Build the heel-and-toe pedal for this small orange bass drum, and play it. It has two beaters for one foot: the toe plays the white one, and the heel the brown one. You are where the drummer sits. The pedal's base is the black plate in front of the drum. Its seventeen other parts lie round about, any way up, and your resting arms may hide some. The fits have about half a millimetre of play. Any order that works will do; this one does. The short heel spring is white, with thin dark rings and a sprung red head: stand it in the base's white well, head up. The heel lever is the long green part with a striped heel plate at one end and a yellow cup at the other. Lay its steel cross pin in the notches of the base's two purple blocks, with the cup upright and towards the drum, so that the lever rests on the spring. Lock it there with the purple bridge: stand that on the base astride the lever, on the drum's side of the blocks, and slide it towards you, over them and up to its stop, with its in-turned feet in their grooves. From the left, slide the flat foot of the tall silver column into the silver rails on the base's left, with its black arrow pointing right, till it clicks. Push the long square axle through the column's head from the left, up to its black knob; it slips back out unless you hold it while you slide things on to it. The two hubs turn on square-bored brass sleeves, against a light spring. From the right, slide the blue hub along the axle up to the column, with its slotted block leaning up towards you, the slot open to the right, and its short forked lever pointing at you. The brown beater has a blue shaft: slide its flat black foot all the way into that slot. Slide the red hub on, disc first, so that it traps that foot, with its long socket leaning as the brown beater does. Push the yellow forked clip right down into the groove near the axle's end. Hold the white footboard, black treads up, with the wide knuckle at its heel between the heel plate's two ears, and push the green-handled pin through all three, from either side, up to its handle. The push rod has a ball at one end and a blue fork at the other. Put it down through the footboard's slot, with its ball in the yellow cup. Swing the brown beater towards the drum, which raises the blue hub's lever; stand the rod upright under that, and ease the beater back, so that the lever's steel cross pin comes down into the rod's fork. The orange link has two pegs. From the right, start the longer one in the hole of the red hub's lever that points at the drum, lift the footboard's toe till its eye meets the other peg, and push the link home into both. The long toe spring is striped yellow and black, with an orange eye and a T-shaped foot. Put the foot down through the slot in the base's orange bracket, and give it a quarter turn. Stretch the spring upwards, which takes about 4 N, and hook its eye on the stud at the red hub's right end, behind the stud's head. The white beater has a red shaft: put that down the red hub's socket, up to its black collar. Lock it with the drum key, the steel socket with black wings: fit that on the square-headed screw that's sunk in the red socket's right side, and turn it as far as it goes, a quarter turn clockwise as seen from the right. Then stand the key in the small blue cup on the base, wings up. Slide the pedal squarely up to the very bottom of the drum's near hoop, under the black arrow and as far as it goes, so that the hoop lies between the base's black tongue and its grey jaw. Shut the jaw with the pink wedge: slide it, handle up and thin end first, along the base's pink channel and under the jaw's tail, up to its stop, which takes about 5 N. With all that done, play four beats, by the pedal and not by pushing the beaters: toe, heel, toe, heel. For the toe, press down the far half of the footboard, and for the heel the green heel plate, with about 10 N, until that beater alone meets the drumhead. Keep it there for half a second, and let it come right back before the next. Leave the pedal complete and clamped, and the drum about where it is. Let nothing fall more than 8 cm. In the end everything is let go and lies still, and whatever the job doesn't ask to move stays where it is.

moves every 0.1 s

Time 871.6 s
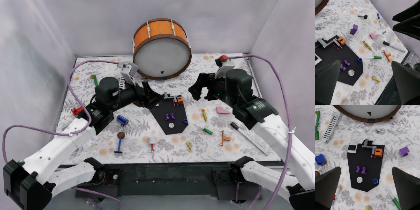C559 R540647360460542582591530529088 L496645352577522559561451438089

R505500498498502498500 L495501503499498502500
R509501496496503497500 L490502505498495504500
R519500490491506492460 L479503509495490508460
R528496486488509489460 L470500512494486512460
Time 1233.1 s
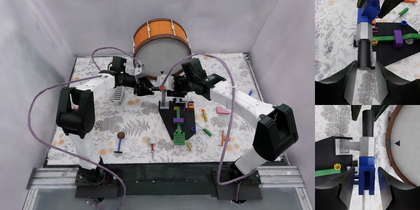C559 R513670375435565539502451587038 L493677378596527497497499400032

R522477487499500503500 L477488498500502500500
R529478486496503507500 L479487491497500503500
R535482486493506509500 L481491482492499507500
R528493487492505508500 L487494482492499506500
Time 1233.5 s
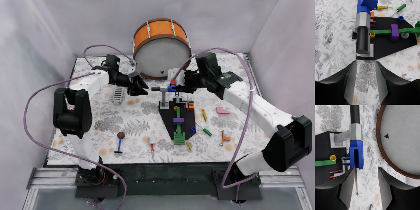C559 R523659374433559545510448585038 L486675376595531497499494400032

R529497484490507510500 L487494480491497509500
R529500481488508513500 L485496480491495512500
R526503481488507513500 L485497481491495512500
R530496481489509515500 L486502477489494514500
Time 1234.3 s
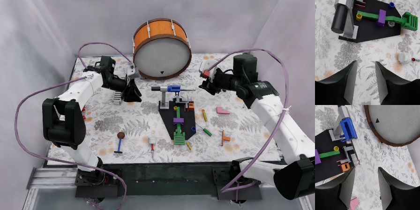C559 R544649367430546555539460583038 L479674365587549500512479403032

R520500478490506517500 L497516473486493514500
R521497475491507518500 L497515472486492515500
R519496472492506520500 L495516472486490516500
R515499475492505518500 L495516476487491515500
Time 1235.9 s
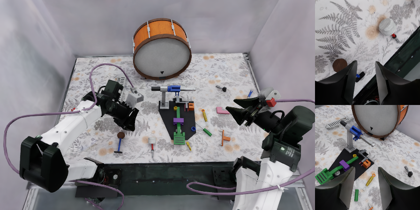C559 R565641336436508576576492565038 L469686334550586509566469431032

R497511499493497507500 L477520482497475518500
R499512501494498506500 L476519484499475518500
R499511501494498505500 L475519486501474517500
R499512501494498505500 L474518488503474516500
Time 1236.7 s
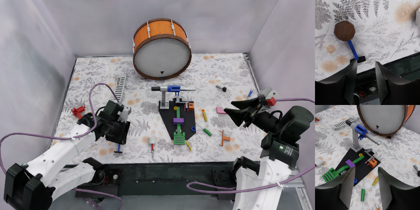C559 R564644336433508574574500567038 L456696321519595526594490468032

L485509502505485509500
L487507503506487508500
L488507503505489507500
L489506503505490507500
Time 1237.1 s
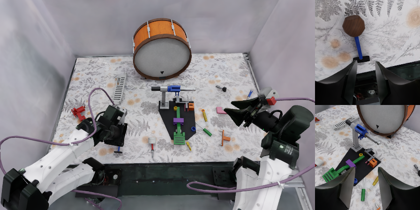C559 R564644336433508574574501567038 L453698320512594531598494479032

L489506504505491507500
L489506503505491507500
L490505504504493506500
L492503505503495505500
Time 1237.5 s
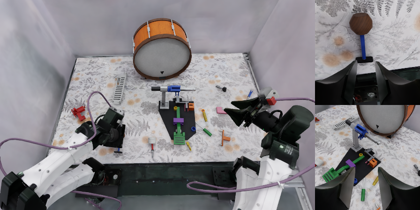C559 R564644336433508574574501567038 L451699320508594534599497486032

L495502506503497505500
L496502505502498505500
L496502505502499504500
L496502505502499504500
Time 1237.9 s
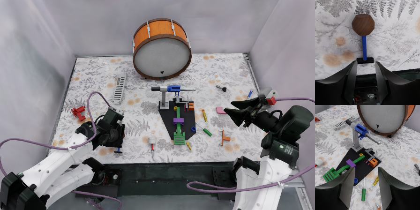C559 R564644336433509574574501567038 L450699320506593535599498488032

L497502504501499504500
L498501503501500503500
hold
hold
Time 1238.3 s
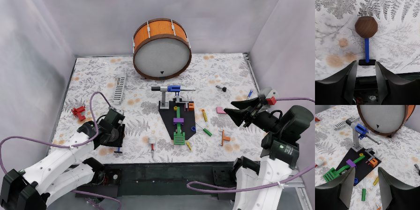C559 R564644336433509574574501567038 L449700321503593536599502488032

hold
hold
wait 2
L500501501
L499503501
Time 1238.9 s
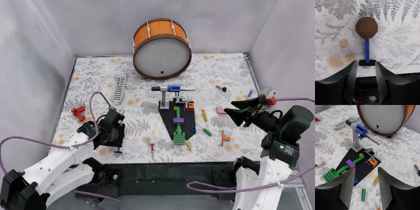C559 R564644336433508574574501567038 L449700321503593537599502489032

L499506502
L500509502
L500509503
L500510504
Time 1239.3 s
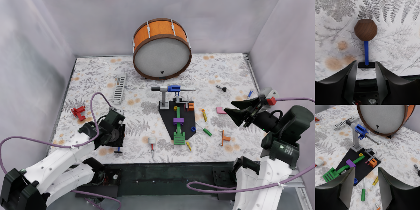C559 R564644336433508574574501567038 L450701322503593538599501489032

L500510504
L499510504
L500510503
L500510504
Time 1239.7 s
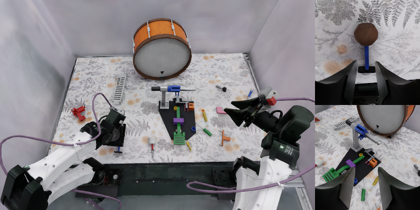C559 R564644336433508574574501567038 L450704323503593538599502489032

L500510503
L500510504
L500510504499500499500
L500509504
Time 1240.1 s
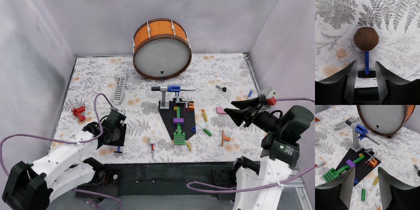C559 R564644336433508574574501567038 L450706324502593538599502489032

L501510503
L501510503
L501510502
L501509502
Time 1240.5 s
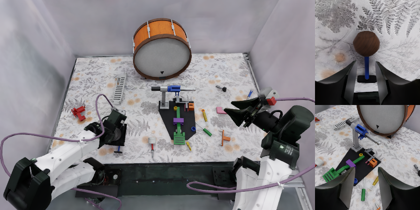C559 R564644336433508574574501567038 L450708325502592538599502490032

L501507502
L501506501
L500505500
L500504499
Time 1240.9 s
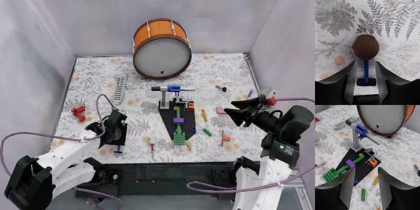C559 R564644336433508574574501567038 L450709326502592539599502490032

L500503498
L500504497
L500504497
L500503497
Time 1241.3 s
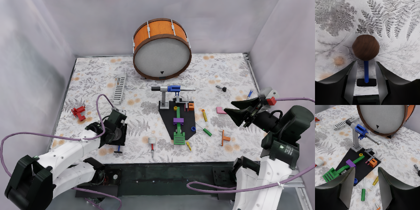C559 R564644336433508574574501567038 L450710326503593538599501489032

L500502498
hold
hold
hold
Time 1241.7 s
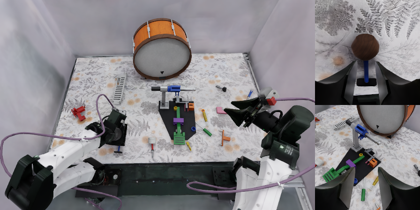C559 R564644336433508574574501567038 L450710326504593537599501489032

L500500500501499500468
L500500500501499500468
L500500500501499500481
L500500500501499500493
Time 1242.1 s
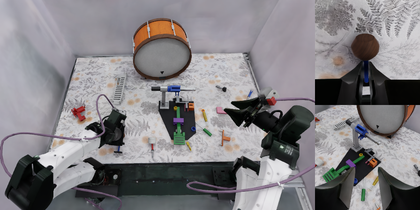C559 R564644336433508574574501567038 L450710325504593537599501489008

L500500500501500500493
L500500500501500500493
hold
L500500501
hold
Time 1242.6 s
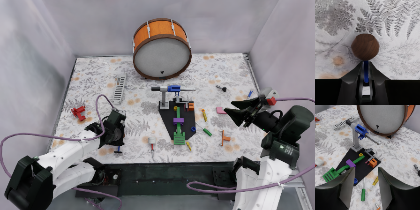C559 R564644336433508574574501567038 L450710325504593537599500489008

hold
R500500502498500502500 L499495500
R500500503495500503500 L499491500
R500501505489502507500 L500480501500501500493
R501503507483504511500 L501470501
R500508509477506515500 L508464509503506499493
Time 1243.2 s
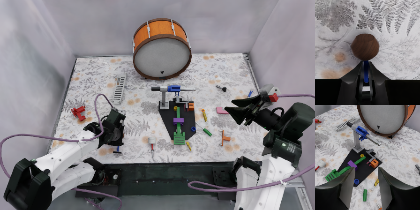C559 R564642336433510574574506567038 L450707325504593537599500489008

R500511510473508516500 L516463516506509497493
R500511510472510516500 L524469522509515497493
R501511510472511516500 L531474526511519496493
R502511507478509512500 L528479523510517496493
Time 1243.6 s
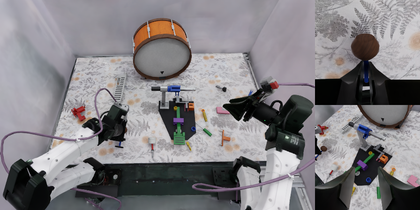C559 R563643339435517574575530559038 L455701330509590543598500478008

R502511507478509512500 L533477528513518495493
R501511507477510512500 L538473531515519493493
R500509506481508510500 L535474529514516494493
R500510507479509510500 L539471531515517493493
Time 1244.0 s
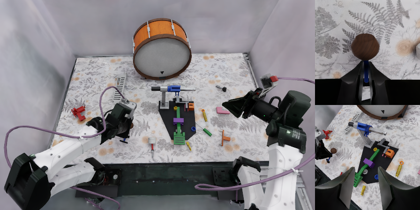C559 R563644340438523575575545548038 L461699335517586548594501465008

R501510507478510510500 L542468532517519492493
R500508506481508509500 L538470527515517493493
R500510507480509509518 L542467528517518492493
R500512507478510509518 L545464529518519492493
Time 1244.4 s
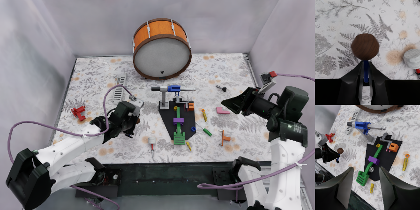C559 R563646342440530574573558535049 L469695340527580554588502452008

R499510506481508508513 L540466526516516493493
R499510506480510508500 L543462526517517492493
R500511506479511508500 L546459526519518491493
R499509505482509507500 L541463522517516492493
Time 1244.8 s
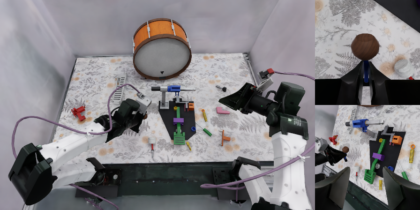C559 R562647344443538573570568520056 L478691344537572558581505441008

R499509506482510506500 L546462524518517492493
R499511506481511506500 L548460525518517492493
R499510505482510505500 L547460524518516492493
R500509505482510505500 L552460525518516491493
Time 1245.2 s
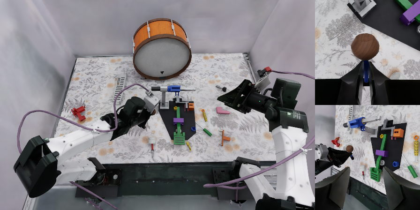C559 R562649345445546570567574505056 L488688348547565560573510432008

R500510505482511505500 L554461525519516491493
R499511505481511505500 L558462526519516490493
R498511504481511504500 L561462526520516490493
R499510504482512504500 L562460525521516489493
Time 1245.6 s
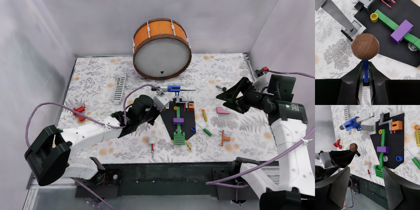C559 R561651347448554566563576487056 L500686353556557560564516425008

R499510505482512503500 L563458524521516489493
R500510503486510502500 L550460519518512489493
R500510504485510502500 L550461517518512489493
R500511503485511502500 L552462515519512489493
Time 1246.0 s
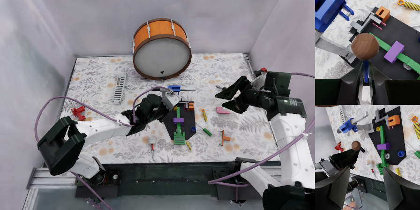C559 R561653348452561563560575473056 L512684357564548560557523421008

R499511504483512502500 L559462515520514489493
R498513505482512501500 L563463513521515488493
R499513505481513501500 L564462511522515487493
R500513504482513500500 L561461510523514487493
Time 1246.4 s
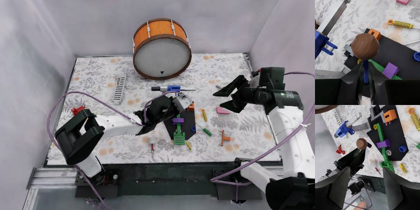C559 R560655350455569557555572458056 L526684359572539558549530418008

R500514503482515499500 L562461506523514486493
R500514502483515499500 L558460504523513486493
R500513502484514498500 L554460503522512486493
R502511502487512498500 L543461503518510487493
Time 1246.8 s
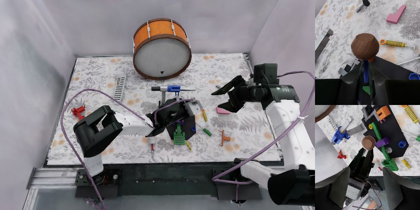C559 R559657351460575552551566444056 L538684358579528555543538418008

R502511502488511498500 L537461502516509488493
R502511501488510498500 L532463501515508488493
R501511501489510497500 L531465500514508489493
R501510501490509497500 L529469498513507490493
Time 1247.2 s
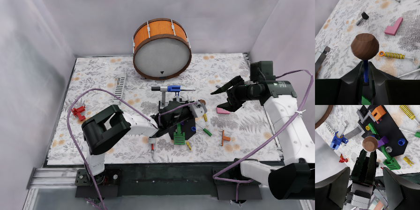C559 R559659352464580548546560435056 L545682358582520553541544420008

R501509500491508497500 L527470498512507491493
R502508500492507497500 L525469499511506491493
R502507500493506498500 L521469500510505491493
R501508499493506498500 L521469500509505491493
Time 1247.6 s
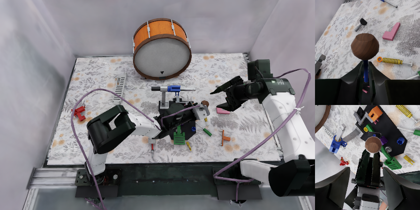C559 R559660353467583545544556430056 L549682357584516551540547421008

R501509499492507497500 L521471499509505492493
R501509500493507497500 L521472499509506492493
R501508500494505497500 L519473499508505492493
R502507499495504497500 L516473500507505493493
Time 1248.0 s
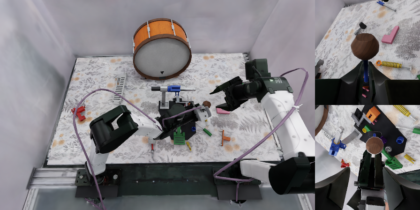C559 R559661353469585543541553426056 L551682357585513550539548422008

R502506499496503497500 L514473501507504493493
R501505498496503498500 L514472501507504493493
R501505498497503498500 L514472501506504493493
R501505498497502498500 L513473500506504494493
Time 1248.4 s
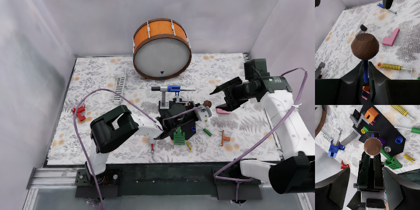C559 R559661353471586542541551424056 L552680357586510550539549422008

R501503499 L511477500505503494493
R501503500 L507485499504502496493
L503494499
hold
